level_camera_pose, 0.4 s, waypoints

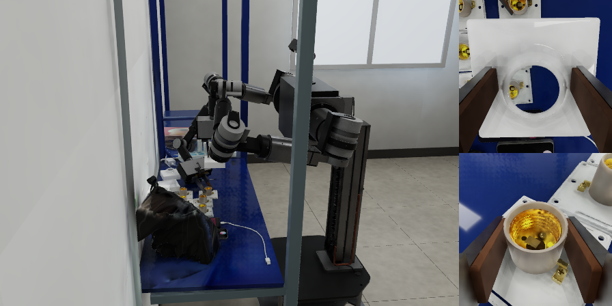R -100 818 1762, 52 51 -68, -80 0 -60, 33. L -62 612 1664, -1 98 17, 100 0 4, 45. Camera 847, 0 34 94, 100 0 0
R475704691552551432420500440033 L484653666499598517600500504045

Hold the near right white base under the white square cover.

R482703693551551431420500440000 L484653666499598517600500504000
